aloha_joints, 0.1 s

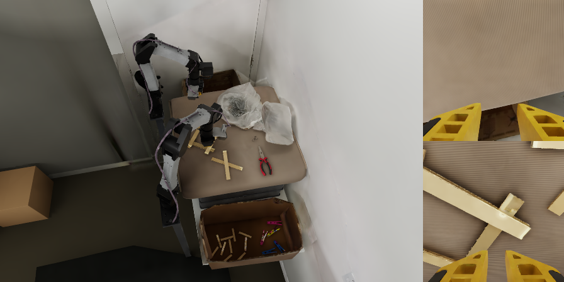R joints 47 111 83 -63 0 50, 239 -49 59, -3 -1 -100, -5 -100 1, 14. L joints -6 86 56 -61 0 100, 238 288 69, -3 0 -100, -96 27 3, 31. Camera 107 -809 1262, 11 53 -84, 98 -21 0
[-0.098, 1.503, 0.973, -1.071, 0.009, 1.750, 0.33, 0.820, 1.945, 1.441, -1.096, -0.006, 0.871, 0.14]

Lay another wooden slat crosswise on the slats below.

[-0.098, 1.490, 0.970, -1.070, 0.009, 1.756, 0.34, 0.820, 1.940, 1.440, -1.095, 0.005, 0.873, 0.14]
